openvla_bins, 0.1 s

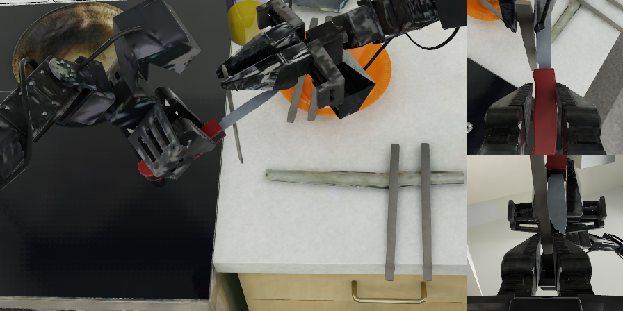R -6 -85 763, -89 41 -18, 43 70 -56, 12. L -36 -24 797, 64 14 76, 46 71 -53, 23. Camera 854, -13 -53 -84

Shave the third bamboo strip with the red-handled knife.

128 128 129 128 128 129 0 129 132 136 128 128 128 0
